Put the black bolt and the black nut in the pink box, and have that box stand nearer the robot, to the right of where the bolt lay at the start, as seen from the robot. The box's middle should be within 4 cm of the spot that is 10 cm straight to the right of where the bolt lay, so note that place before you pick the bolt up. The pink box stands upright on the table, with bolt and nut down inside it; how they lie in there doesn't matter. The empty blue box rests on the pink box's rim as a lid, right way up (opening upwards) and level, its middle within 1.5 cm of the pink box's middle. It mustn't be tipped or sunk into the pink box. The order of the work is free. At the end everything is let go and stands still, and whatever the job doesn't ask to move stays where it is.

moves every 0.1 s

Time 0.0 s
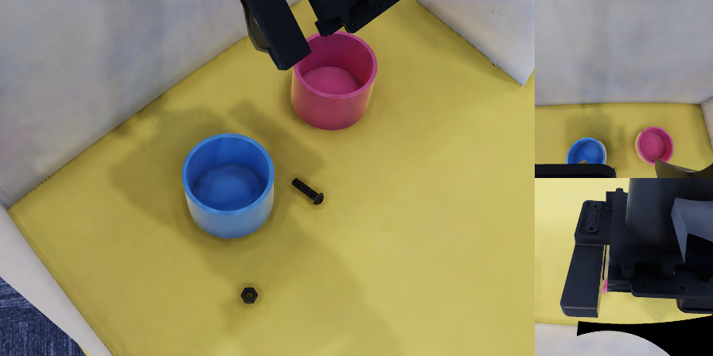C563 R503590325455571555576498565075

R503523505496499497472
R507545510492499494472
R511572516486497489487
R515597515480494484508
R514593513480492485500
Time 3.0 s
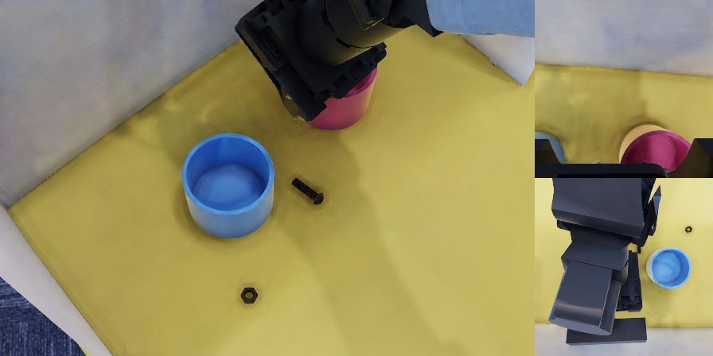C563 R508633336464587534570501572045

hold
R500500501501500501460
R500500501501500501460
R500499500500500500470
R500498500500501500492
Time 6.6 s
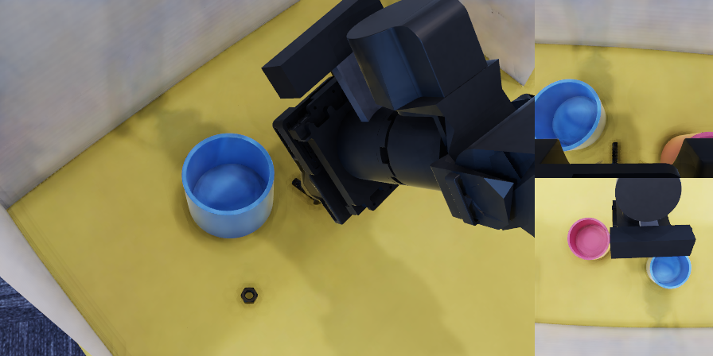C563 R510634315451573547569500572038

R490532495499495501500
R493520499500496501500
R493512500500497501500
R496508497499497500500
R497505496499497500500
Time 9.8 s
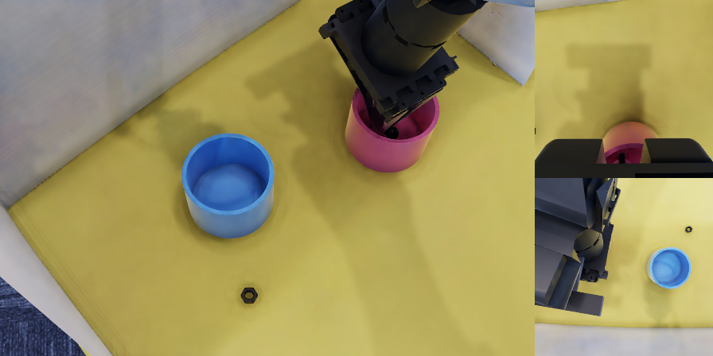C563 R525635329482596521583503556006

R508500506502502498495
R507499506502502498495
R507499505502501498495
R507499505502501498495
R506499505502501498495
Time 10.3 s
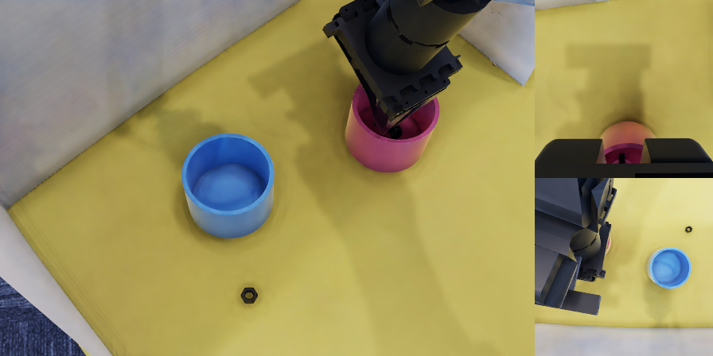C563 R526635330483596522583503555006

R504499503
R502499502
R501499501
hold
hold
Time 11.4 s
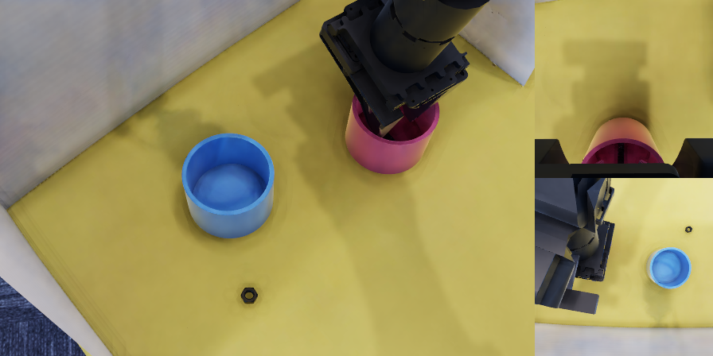C563 R528634329485597521584501555038

R486436503504500502500
R479429493504501502500
R467453470502502500500
R457480453500504500500
R454501441497506498500
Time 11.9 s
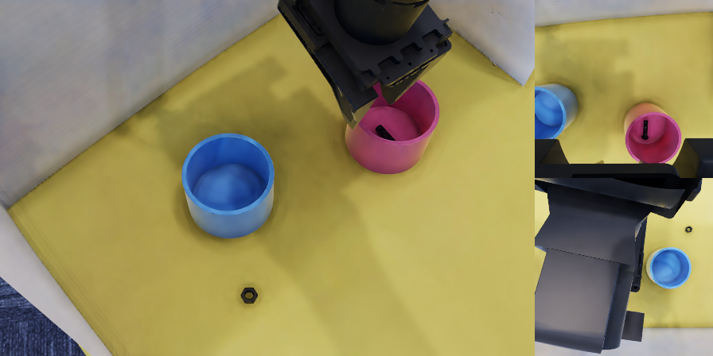C563 R519616322486597520582499558038

R458512436494509497500
R460516436494511496500
R461516437495512496500
R466529443496512496500
R472543448495512495500
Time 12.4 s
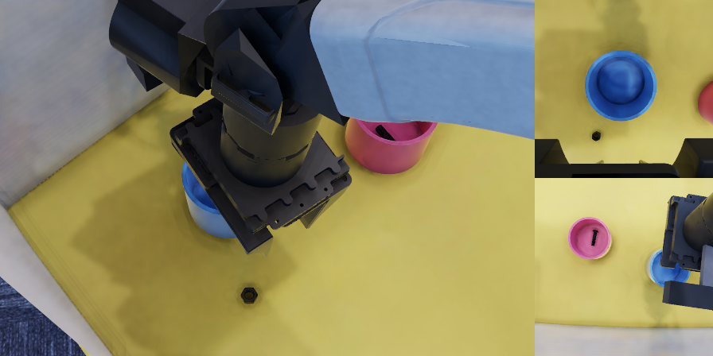C563 R500625295492599514582498557038

R484550465497511496500
R492547480498509498500
R495532493500507500500
R495521499500506501500
R496510500500504501500
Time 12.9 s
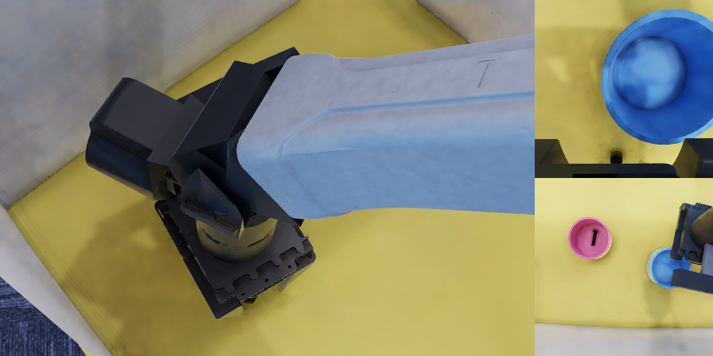C563 R496640289493599514586498552038

R498505498
R500503497
R500503497
R500503497
R500502497
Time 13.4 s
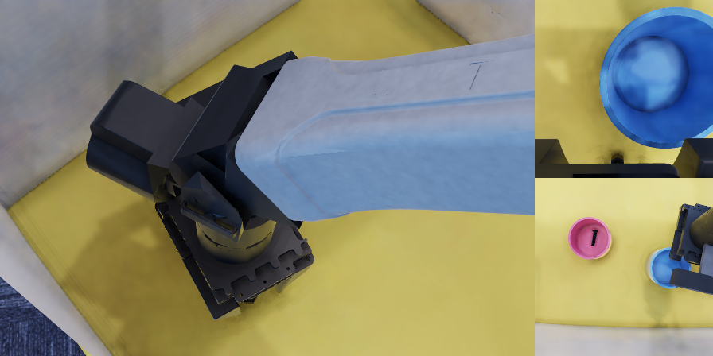C563 R496641289493599514587499550038

R500501498
hold
hold
R498500498500501500463
R497499496500501500463
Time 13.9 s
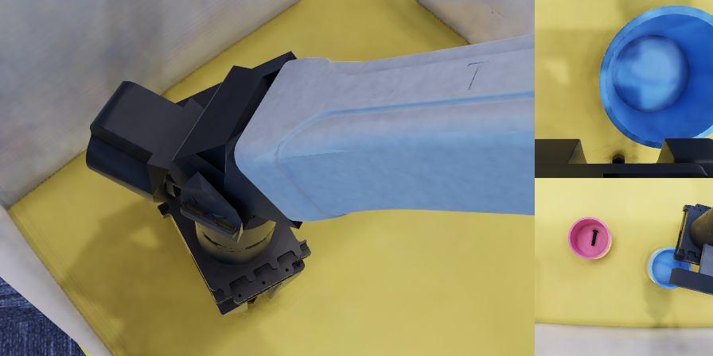C563 R495641289493599514587499549016

R498499497500500499478
R499499498500500499490
R496479500501500501490
R493459502502500503491
R497439512504500505491
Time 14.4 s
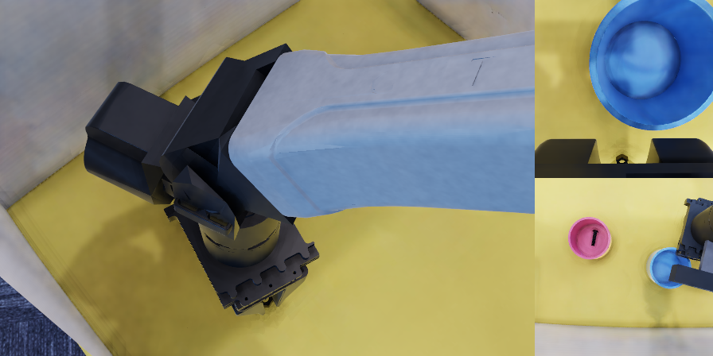C563 R498637287499599511588496548010

R498424524507501509491
R514435541509502509491
R528454556509502508491
R541472562508501504491
R545478562507498503491
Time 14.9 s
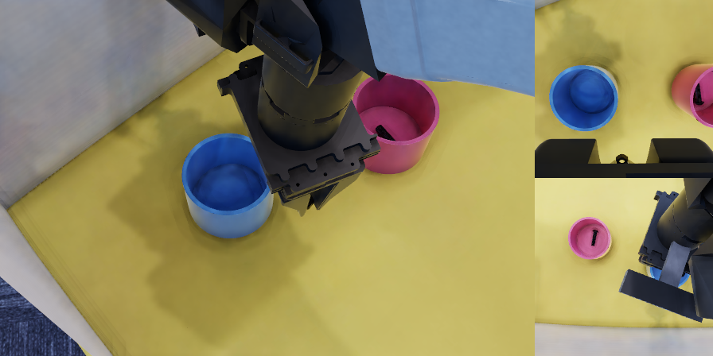C563 R509621305495598518593498537010

R543478562507496504491
R541477562508495505491
R536495556507494505491
R535516548504493504491
R523534527500491502491
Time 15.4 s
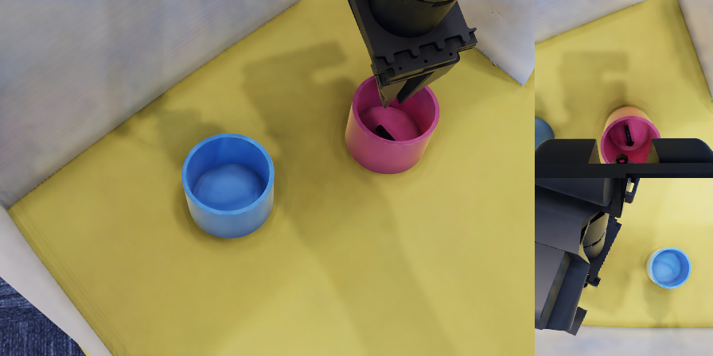C563 R525620328493596527595498532010

R514545506498491500491
R503537497498492501491
R497525499500493502491
R496510502501495502491
R497503500500495502491
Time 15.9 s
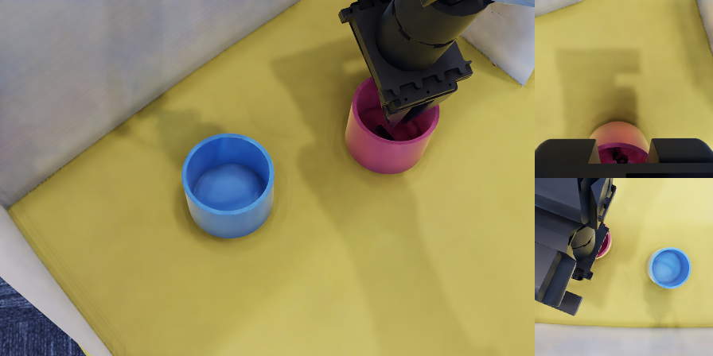C563 R529635331492596527594498535010

R497500499500496501491
R497500499500496501491
R498499499500496501491
R498499499499497501491
R498499499500497501491
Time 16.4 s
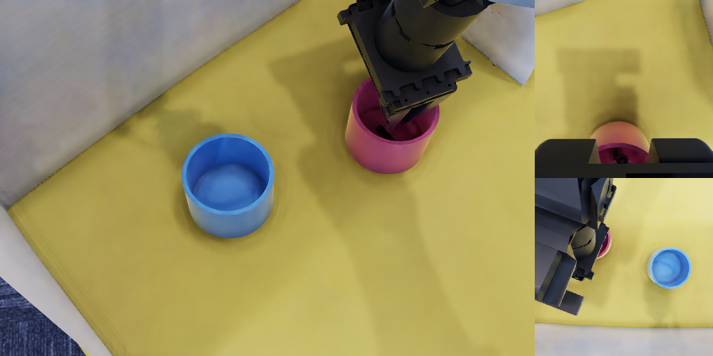C563 R529635331491596527593499537010

R498499499
hold
hold
hold
hold
R499493503501500501523
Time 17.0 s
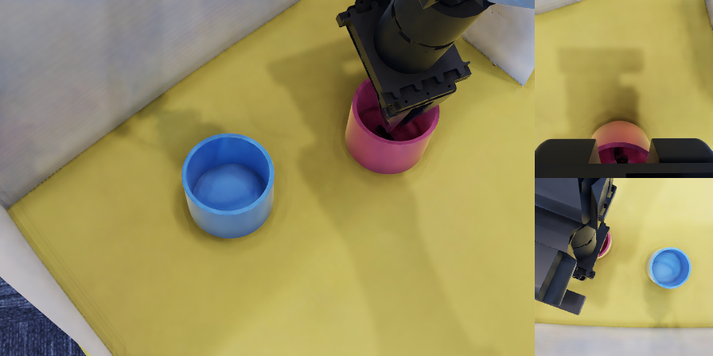C563 R528635330490596526592499539011

R497487505502500501523
R496466507503500502520
R495444510505500502500
R478430507510501504500
R461425499513501505500
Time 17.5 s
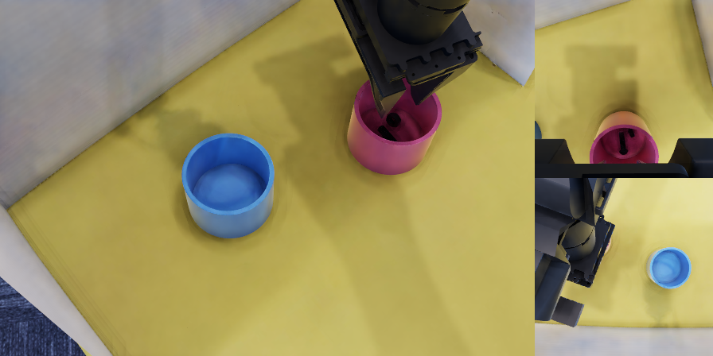C563 R526622329489596525591500541033

R443454480511502504500
R434483470510505503500
R442513469507508502500
R454530475507511502500
R478531488504512500500
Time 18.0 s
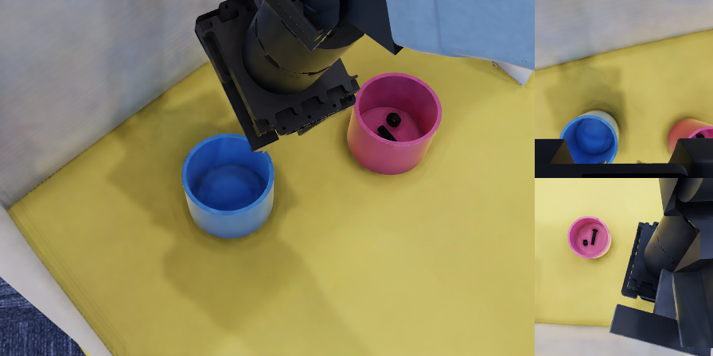C563 R500620316481592535589501546033

R494526501503512500500
R502515507503510499500
R504507505502507499500
R503504504501506498500
R502503504501505499500
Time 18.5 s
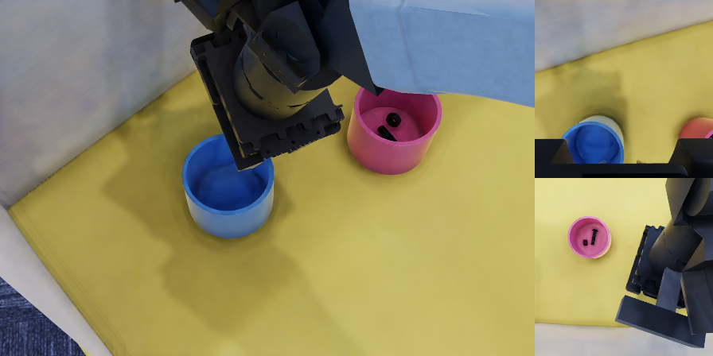C563 R499625317483591538591500541033

R502503503501504499500
R502502503501504499500
R502502502500503499500
R502502502
hold
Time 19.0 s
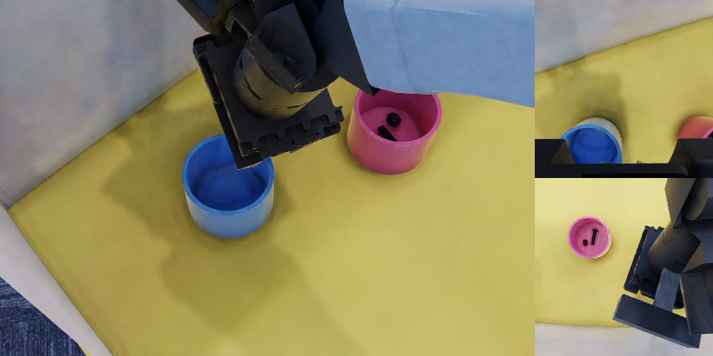C563 R499625317485591539592499538033

hold
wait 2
R501509499500500499500
R501519498499500499500
R501524497
R500523496
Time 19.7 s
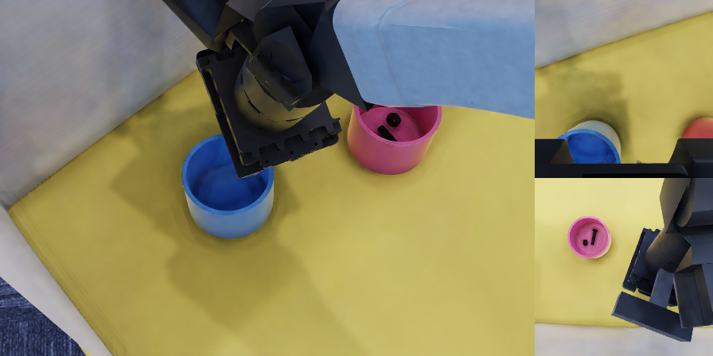C563 R499631317486591539593499537033

R498514498
R497507499501500501500
R497503499
R499502498
R499500498
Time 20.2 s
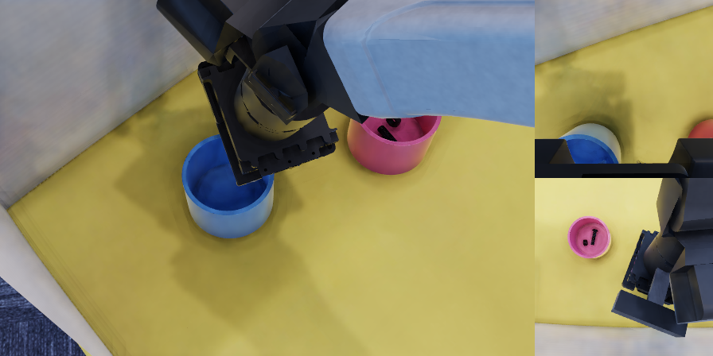C563 R499634318486591539593499536033

R498500498
R498499498
R498499498
hold
R499499499500499500468
R499499499500499500468
R499499499500499500484
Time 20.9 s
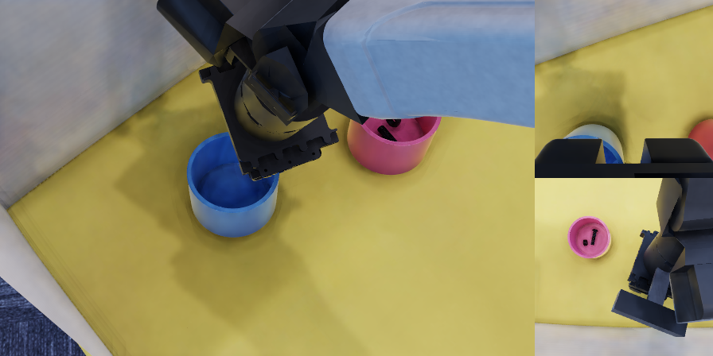C563 R499634318486591539593499536006

R499499499500499500495
R498476502501499502495
R498453505503499503495
R512434514504499504495
R522421526507499507495
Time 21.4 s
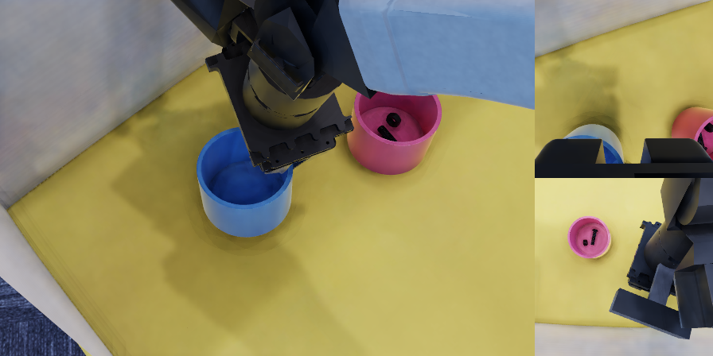C563 R503625317489593536593497536006

R543431535506498507495
R557448536504496504495
R564466533501493502495
R565474530500490501495
R550495523500489502495
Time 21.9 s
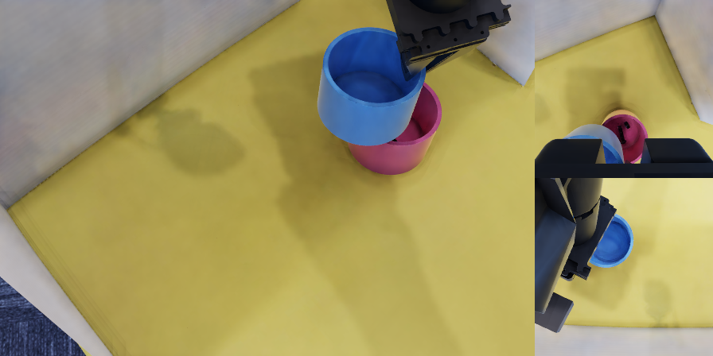C563 R530612330491593536595498530006

R536513517502489503495
R515520509502489503495
R504522499499491502495
R498513501501493502495
R497508504502496503495
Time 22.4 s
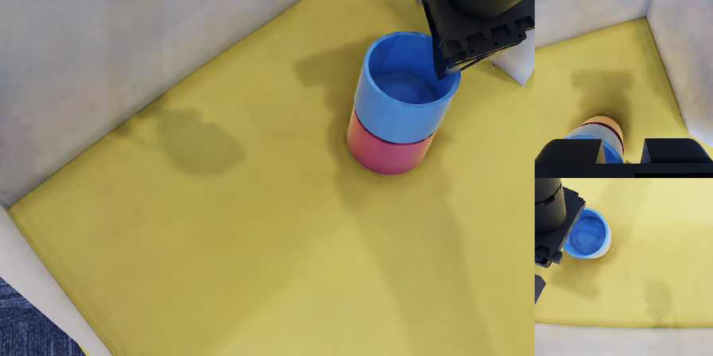C563 R537618334486591538593499537006

R499504502501497502495
hold
hold
hold
R500500501500498502529
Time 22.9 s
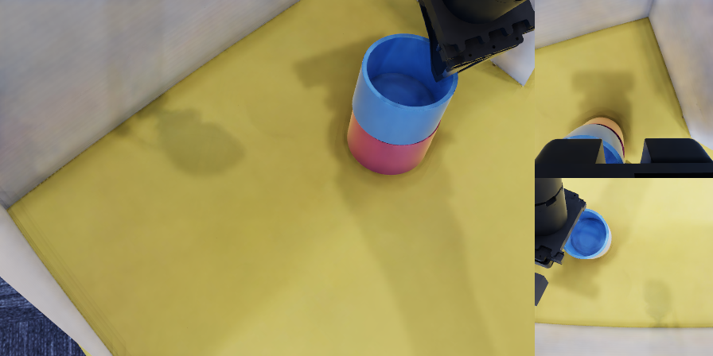C563 R536619334485591538592499538008

R500499501500499501529
R499485503501499501524
R499470505
R499458506
R498451511505500501500
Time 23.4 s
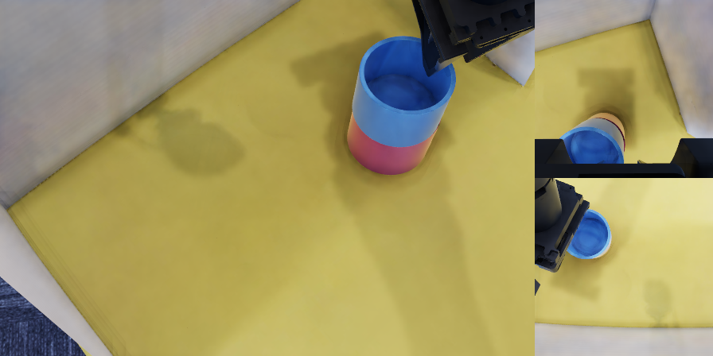C563 R536612333484592536592500539035

R499463507504500501500
R500474503502500500500
R500484501
R500487503
R499489504
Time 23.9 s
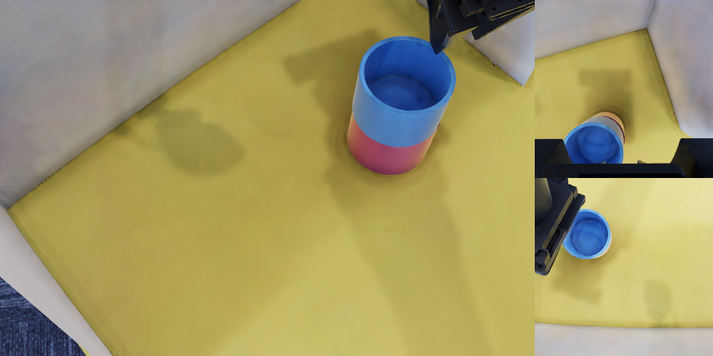C563 R536607334484592536592500539035

R499489504
R500489504
R500489504
R500492504
R500496501
hold
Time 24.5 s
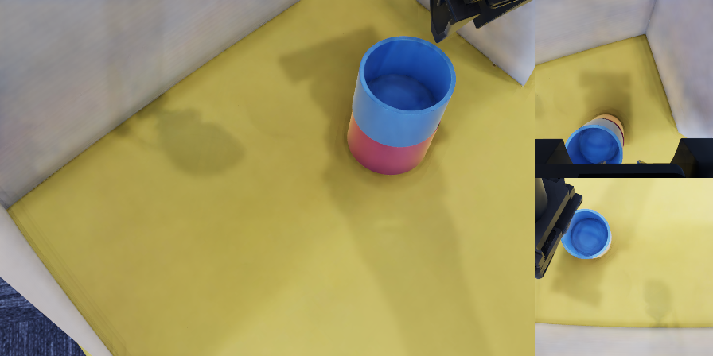C563 R536604335484591538592500539035

hold
hold
hold
hold
hold
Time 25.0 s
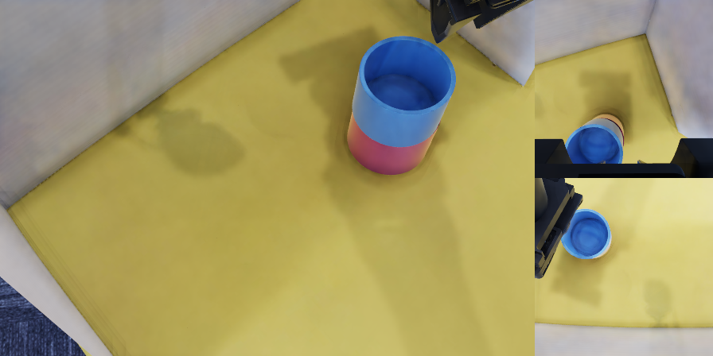C563 R536604334484591538592500539035

hold
hold
hold
hold
hold
